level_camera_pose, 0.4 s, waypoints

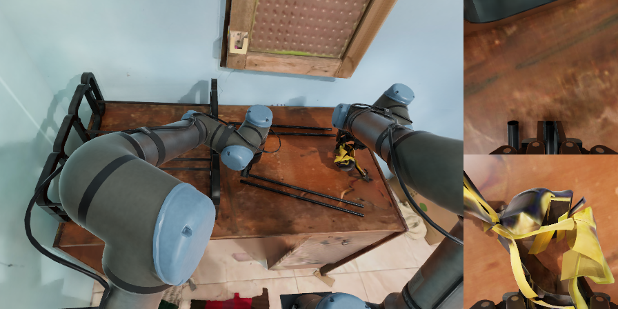R 529 796 606, -12 99 3, -96 -12 24, 46. L 135 839 497, -1 100 0, 25 0 97, 10. Camera 856, 8 82 56, 99 -10 0
R632699402488599503404488524046 L534710374499600500525500597010

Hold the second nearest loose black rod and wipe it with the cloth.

R632699402488599503404488524007 L534710374499600500525500597027
